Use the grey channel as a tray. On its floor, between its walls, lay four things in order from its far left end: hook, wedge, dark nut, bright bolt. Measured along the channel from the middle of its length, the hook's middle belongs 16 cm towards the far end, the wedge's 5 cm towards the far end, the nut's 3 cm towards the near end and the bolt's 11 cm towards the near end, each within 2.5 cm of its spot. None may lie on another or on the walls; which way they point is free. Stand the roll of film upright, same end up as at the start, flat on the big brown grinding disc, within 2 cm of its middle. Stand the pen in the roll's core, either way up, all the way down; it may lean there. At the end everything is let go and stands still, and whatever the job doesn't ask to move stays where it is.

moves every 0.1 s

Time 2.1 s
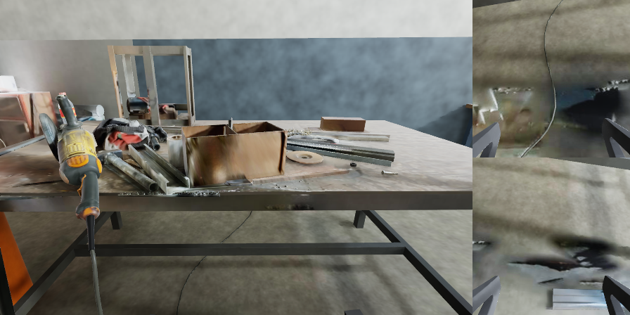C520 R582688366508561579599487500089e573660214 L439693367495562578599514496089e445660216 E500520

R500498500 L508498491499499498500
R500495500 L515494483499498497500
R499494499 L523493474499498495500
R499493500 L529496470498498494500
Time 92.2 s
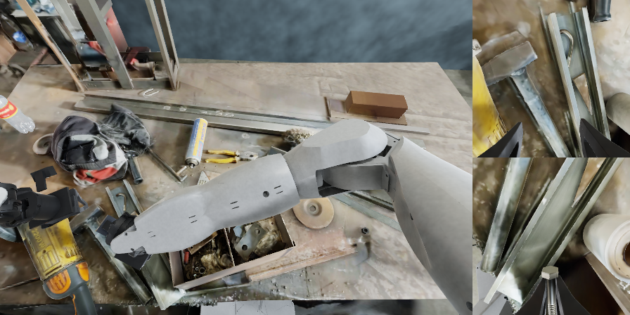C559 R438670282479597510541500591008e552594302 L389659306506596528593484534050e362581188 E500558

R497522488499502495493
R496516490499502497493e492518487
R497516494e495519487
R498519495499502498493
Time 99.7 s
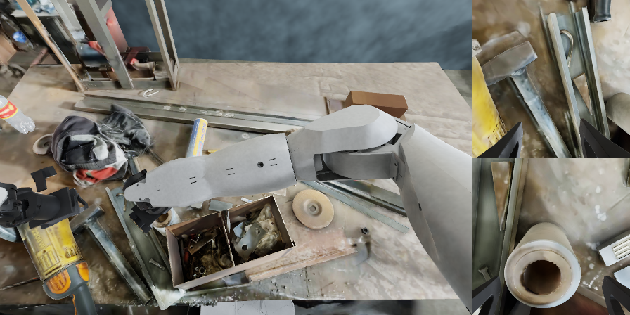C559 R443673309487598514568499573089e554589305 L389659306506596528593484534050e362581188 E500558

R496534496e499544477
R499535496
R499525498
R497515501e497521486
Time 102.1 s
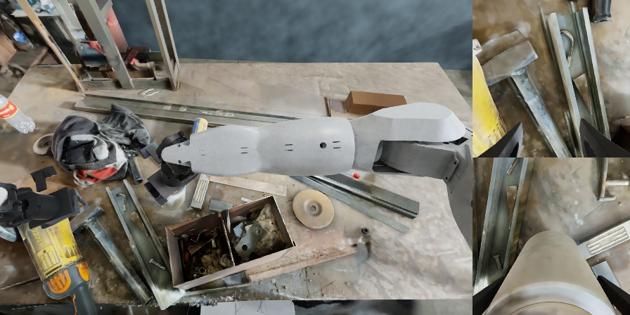C559 R455651318468594510567516573077e579587306 L389659306506596528593484534050e362581188 E500558

R522487505500503501490
R529488506500504501490e529486501
R536486507501504501490e536483500
R528489512502504500490
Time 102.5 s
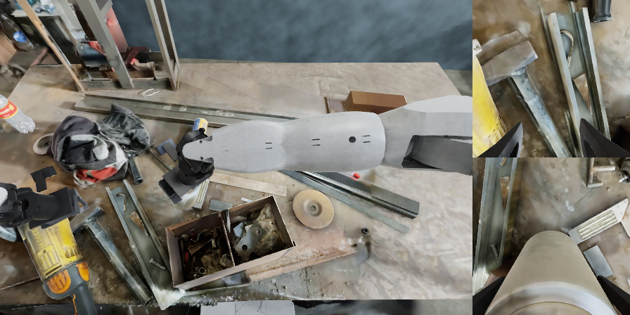C559 R465648318467594510569517570077e590583306 L389659306506596528593484534050e362581188 E500558

R527490511502504500490
R529490506501504500490
R534488503500504500490
R527491509501504500490
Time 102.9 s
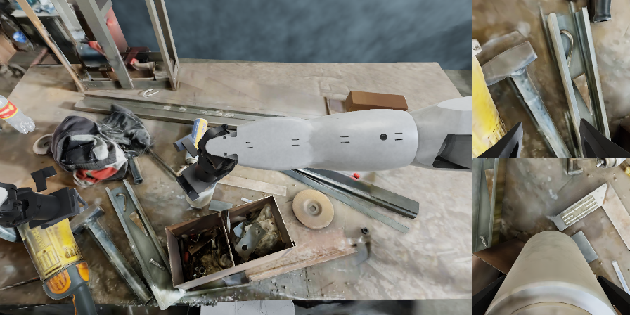C559 R477646319468594511572516567077e600580304 L389659306506596528593484534050e362581188 E500558

R528491511501504499490
R531490508501504499490e527488494
R535488505501504500490
R527492507501504500490
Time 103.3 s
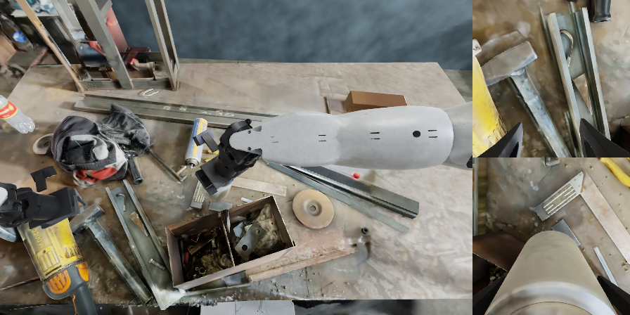C559 R488643321470595513576515564077e610577301 L389659306506596528593484534050e362581188 E500558

R528494508501504499490
R531494505501504499490
R536492504501504499490
R528494507501504499490
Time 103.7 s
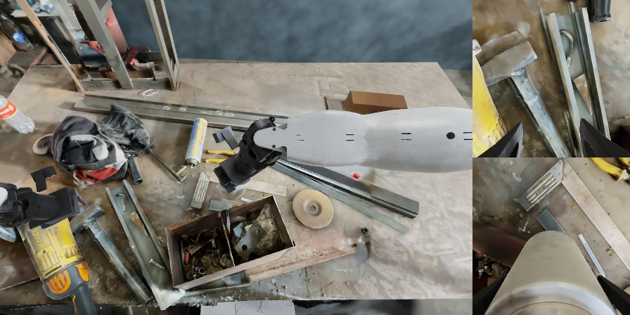C559 R500642322473595515579513560077e620575297 L389659306506596528593484534050e362581188 E500558

R528495508501504499490
R531495505501504499490
R537494503500505499490
R529496506501504499490
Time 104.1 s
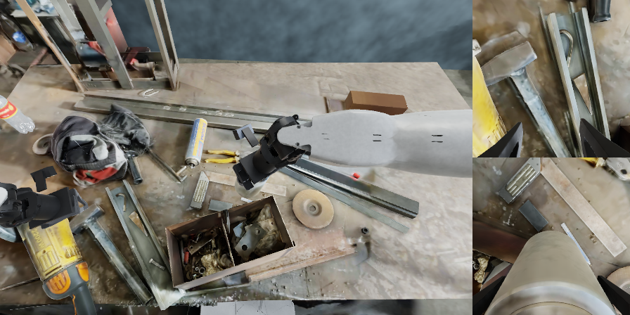C559 R510642323474595516582513556077e628573292 L389659306506596528593484534050e362581188 E500558

R529497506501504498490
R531497504501504498490
R537497503500504498490
R529498505501503499490
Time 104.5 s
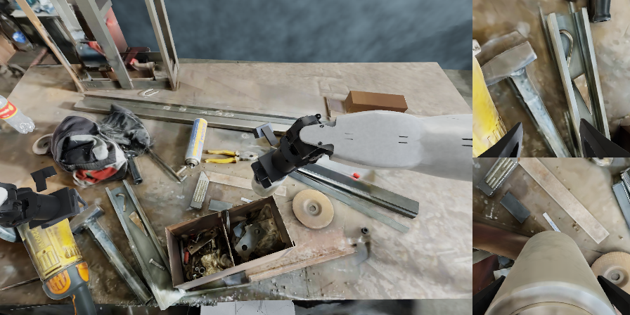C559 R524642324478596517585510551077e637570286 L389659306506596528593484534050e362581188 E500558

R529500505501504499490
R531501502500504498490
R536503501500504498490
R528502503500503498490e517502481
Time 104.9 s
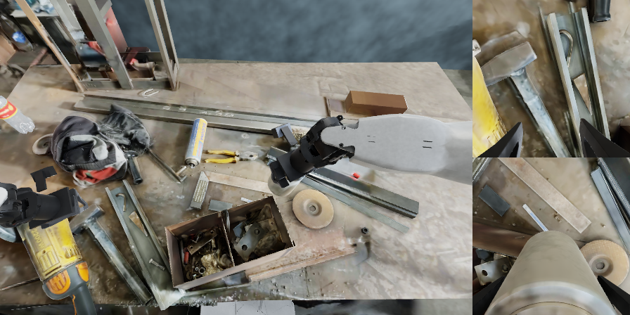C559 R536643325481597518588508547077e645569279 L389659306506596528593484534050e362581188 E500558

R527505503500504498490e515505481
R529510500500504498490
R534514497499504498490
R528509500500504498490
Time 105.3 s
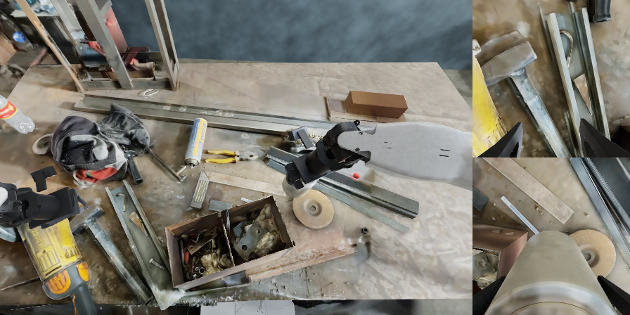C559 R546648324485597518590506542077e650571272 L389659306506596528593484534050e362581188 E500558

R523512500500503498490
R523518499500503498490
R527525496499504497490e509514480
R522519496499504497490e507513483
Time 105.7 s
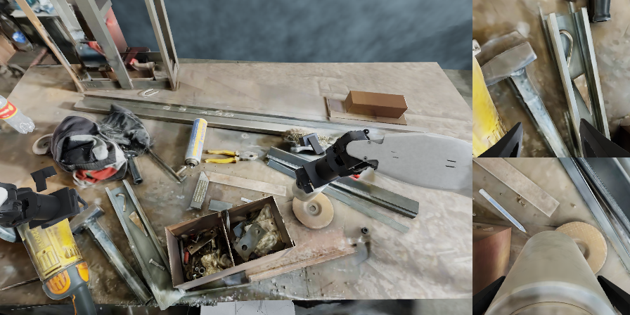C559 R554654324488598518592504539077e654573266 L389659306506596528593484534050e362581188 E500558

R522522496499503497490
R522524496499503497490
R524525497499504497490
R518518498499503498490
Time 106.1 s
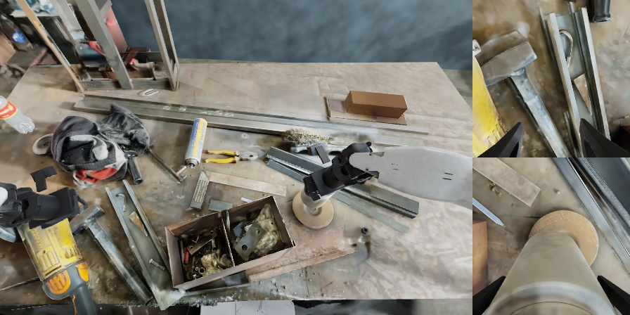C559 R562664322492598517594501535077e655576262 L389659306506596528593484534050e362581188 E500558

R513517498499502499490e503512488
R510516499e501514489
R511519497500501499490
R512520493498502498490
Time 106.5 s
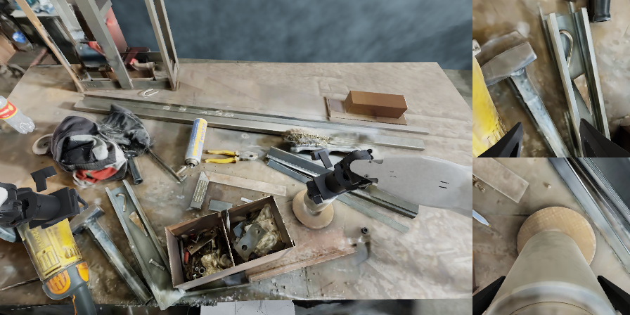C559 R566670321493598516594501533077e656580259 L389659306506596528593484534050e362581188 E500558

R509513497
R504503503
R501502504
R501504503
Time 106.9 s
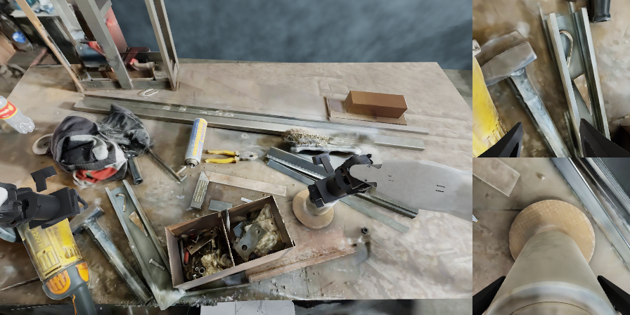C559 R568673321494599516595501532077e656581258 L389659306506596528593484534050e362581188 E500558

R500505502e498508497
R501507501e498509496
R500508499
R499507498
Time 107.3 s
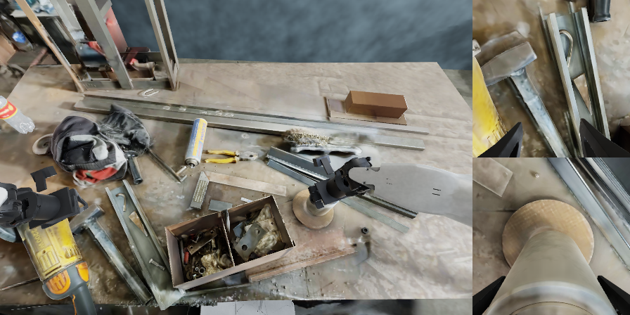C559 R569677321494599516595500531077e656583256 L389659306506596528593484534050e362581188 E500558

R498502501
R498499502
R499498501
R499498501
R499498501
R499498501
R499498501
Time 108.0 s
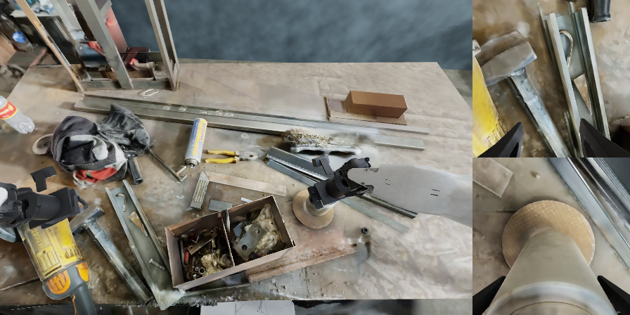C559 R569677321494598516595500532077e655584257 L389659306506596528593484534050e362581188 E500558

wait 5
R497505502501499499490
R495511503
R495515501
R498516499
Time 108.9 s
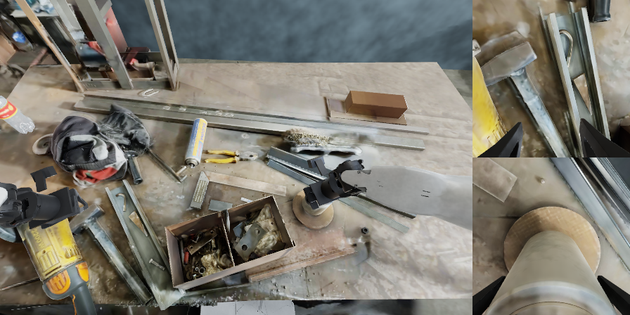C559 R566681322495598518594499533077e653586258 L389659306506596528593484534050e362581188 E500558

R501513498
R502510499
R501507500
R500504500e498506497
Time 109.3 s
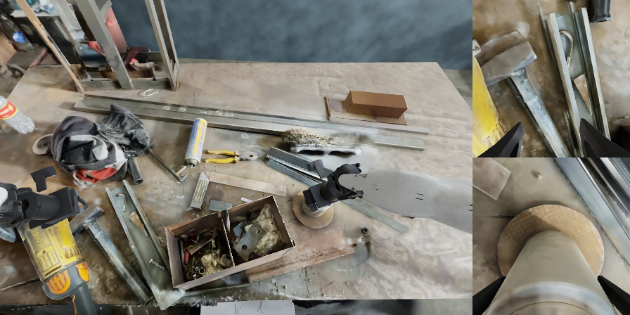C559 R567684322495598518594499533077e653587258 L389659306506596528593484534050e362581188 E500558

R500502500500500500514e499505496
R501502497499500500513
R502502496499500499512
R502502497
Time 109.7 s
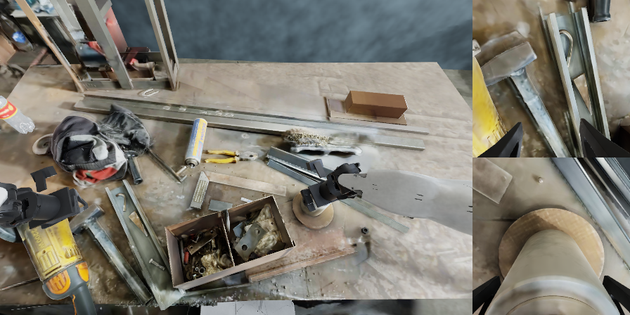C559 R567684322495598518594499533088e652588258 L389659306506596528593484534050e362581188 E500558

R502493498
R501483498
R502469497
R505458498500501501500
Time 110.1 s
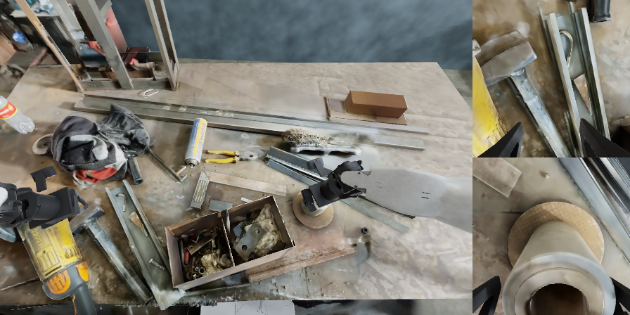C559 R566677320495598517594499533089e654586256 L389659306506596528593484534050e362581188 E500558

R512453491501504503500
R518453483502506505500
R530476479502508503494
R539498481501510500494
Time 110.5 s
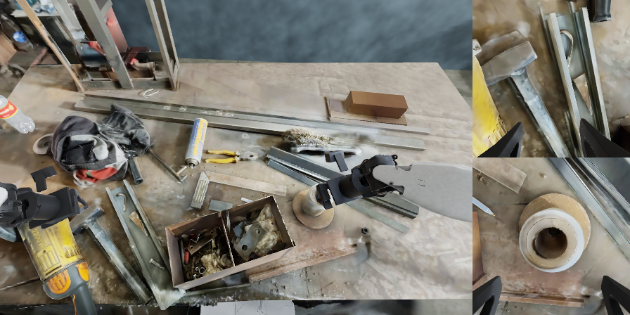C559 R572662315490597521596504526085e662577247 L389659306506596528593484534050e362581188 E500558

R540510482500511498500
R536514480499510498493
R534516482499509498493
R534517484499509498500
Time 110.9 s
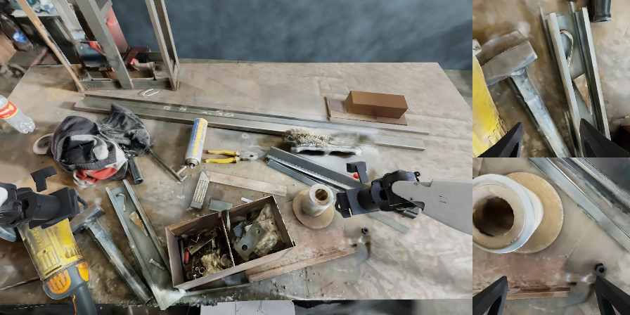C559 R584667309495598521599502514076e667573237 L389659306506596528593484534050e362581188 E500558

R534518484499509498492
R536519485500510498492
R537520485500510497495
R535521484500510498488
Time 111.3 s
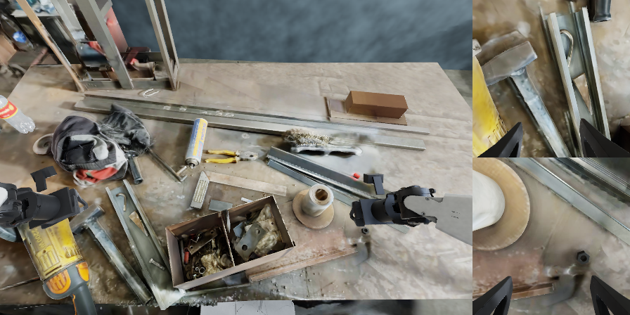C559 R596674304500597522600500501065e669571230 L389659306506596528593484534050e362581188 E500558

R532523484501509498488
R531522485502508498494
R521515488500505499500e502500486
R513515493501504500491e500504491
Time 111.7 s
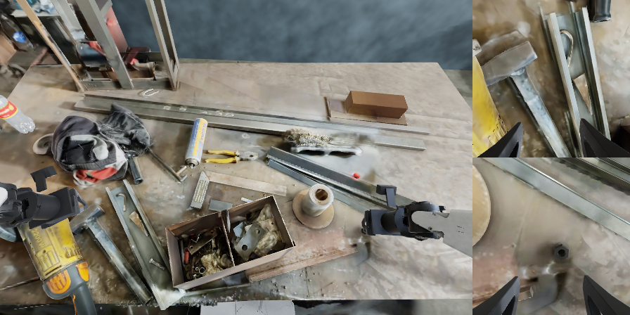C559 R605681301503597525600499492053e670570225 L389659306506596528593484534050e362581188 E500558

R508519494502503500491
R507523490501502500495
R503519491500501500500
R502512498502502500500
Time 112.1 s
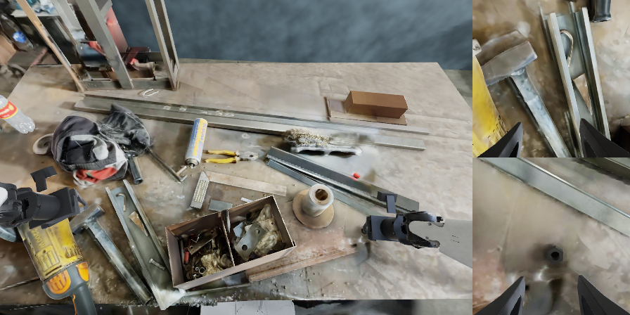C559 R608688298504596527599499490046e670572224 L389659306506596528593484534050e362581188 E500558

R502509500
R501509499
R501509499
R501509500
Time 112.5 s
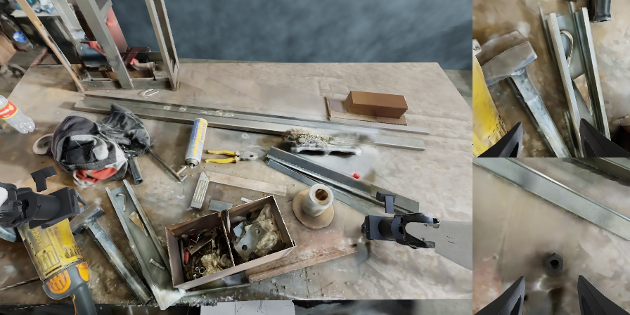C559 R608691299504596529599499489046e669574225 L389659306506596528593484534050e362581188 E500558

R501509500
R501507499
R500503498
R500501498
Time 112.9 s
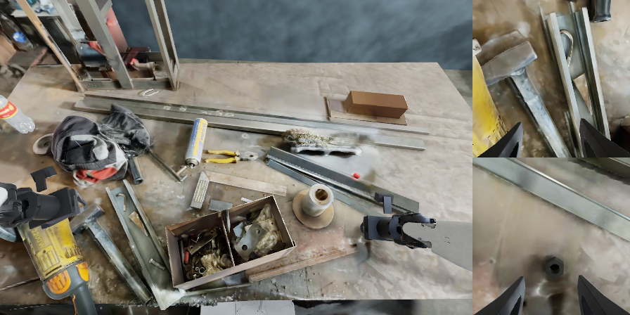C559 R608693300504596529599499489046e669575226 L389659306506596528593484534050e362581188 E500558

R501501498
R501501498
R501501498
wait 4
R501507501499500500500
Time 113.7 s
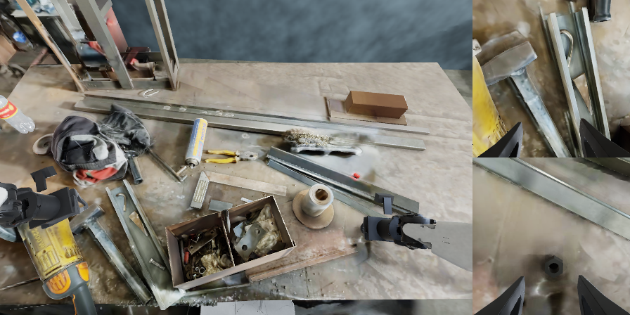C559 R608694299504596528599499488046e669575226 L389659306506596528593484534050e362581188 E500558

R503516502
R502519502
R499518502
R499512502
